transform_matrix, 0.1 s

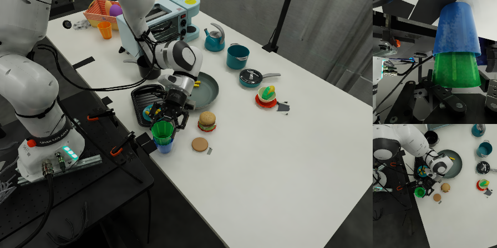R 289 -201 113, -81 -44 -37, 48 -88 -1, 78. Camera 44 -638 791, 39 48 -78, 78 -63 0
matrix: 0.325 0.482 -0.814 0.289 0.187 -0.876 -0.444 -0.201 -0.927 -0.008 -0.375 0.113; gripper: 0.078

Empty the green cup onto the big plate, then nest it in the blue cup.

matrix: 0.335 0.494 -0.802 0.292 0.193 -0.869 -0.455 -0.202 -0.922 -0.003 -0.386 0.099; gripper: 0.038
